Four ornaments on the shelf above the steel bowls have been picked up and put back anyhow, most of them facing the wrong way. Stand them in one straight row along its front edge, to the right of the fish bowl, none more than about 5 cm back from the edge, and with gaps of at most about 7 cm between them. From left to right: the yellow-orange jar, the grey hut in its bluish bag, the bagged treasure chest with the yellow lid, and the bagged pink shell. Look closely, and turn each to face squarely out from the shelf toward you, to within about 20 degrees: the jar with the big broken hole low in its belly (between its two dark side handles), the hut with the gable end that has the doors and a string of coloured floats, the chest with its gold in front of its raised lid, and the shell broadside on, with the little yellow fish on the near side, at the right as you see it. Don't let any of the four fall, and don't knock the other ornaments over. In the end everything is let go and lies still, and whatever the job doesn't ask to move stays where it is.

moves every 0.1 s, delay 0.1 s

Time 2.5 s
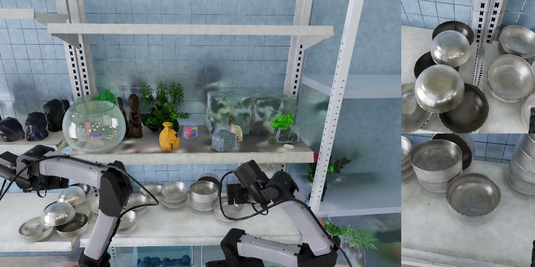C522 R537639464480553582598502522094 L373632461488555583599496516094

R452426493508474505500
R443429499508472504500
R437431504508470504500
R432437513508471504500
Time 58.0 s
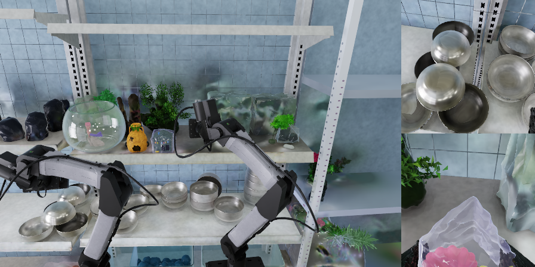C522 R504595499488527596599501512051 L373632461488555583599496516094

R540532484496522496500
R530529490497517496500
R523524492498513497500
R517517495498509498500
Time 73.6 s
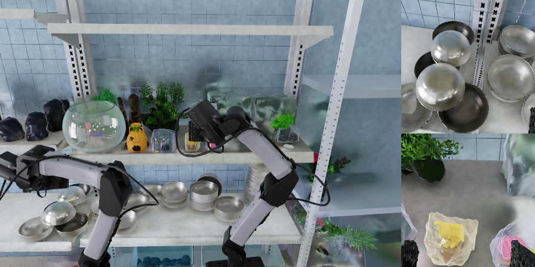C522 R506586478471530591596510527066 L373632461488555583599496516094

R470475476504466492500
R465478478504469492500
R467478479505472494500
R475481484506479496500
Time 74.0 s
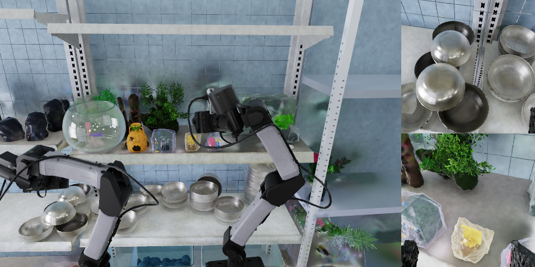C522 R501577472449528582586505551066 L373632461488555583599496516094

R482484489506485497500
R488489493504490499500
R489492495503493500500
R489496496502494500500
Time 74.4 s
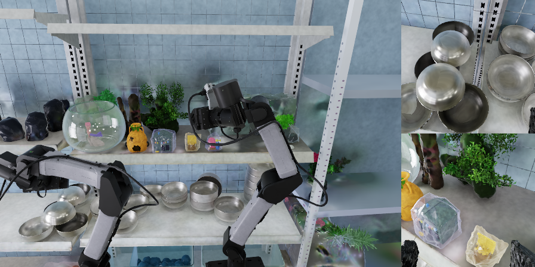C522 R499574470443526578581501559066 L373632461488555583599496516094

R489497497501495501500
R489497497501496501500
R490496497501496501500
R491497498501497501500
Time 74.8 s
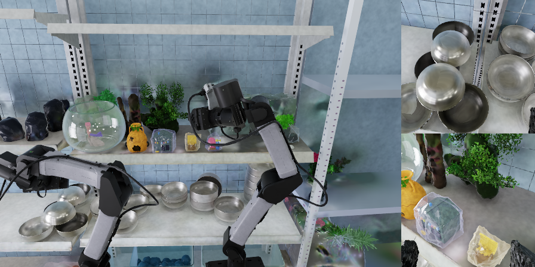C522 R498573470441526577579500561066 L373632461488555583599496516094

R492498499
R494499499
R497500500
hold
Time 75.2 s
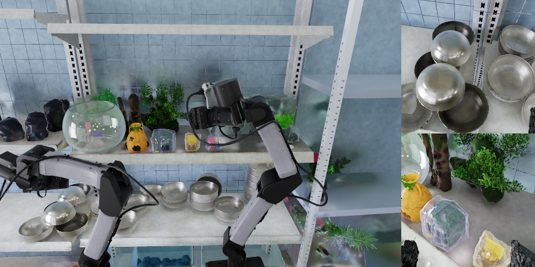C522 R496572469439525575578500563066 L373632461488555583599496516094

hold
hold
hold
hold
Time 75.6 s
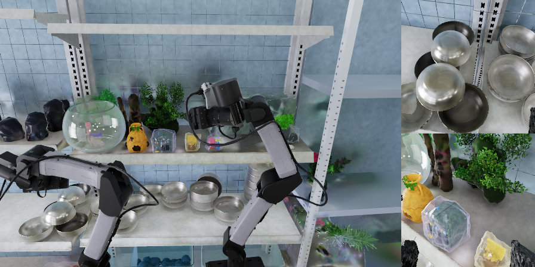C522 R496572469439525575578500563066 L373632461488555583599496516094

hold
hold
hold
hold
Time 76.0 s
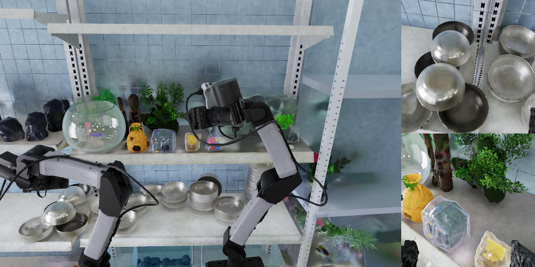C522 R496573469439525575578500563066 L373632461488555583599496516094

hold
hold
hold
hold
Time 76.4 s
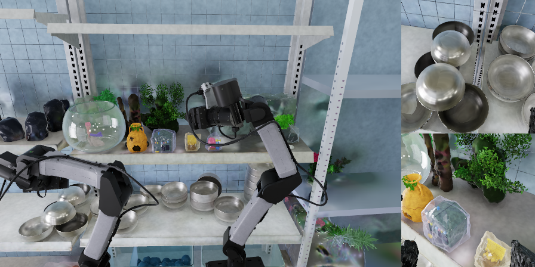C522 R496573469439525575578500563066 L373632461488555583599496516094

hold
hold
hold
hold
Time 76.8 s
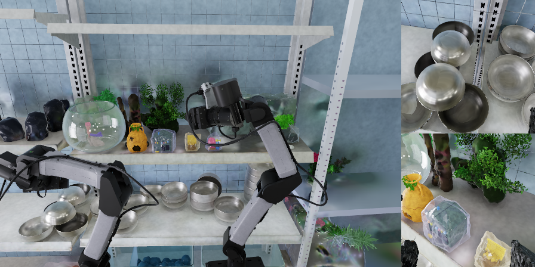C522 R496573469439525575578500563066 L373632461488555583599496516094

done
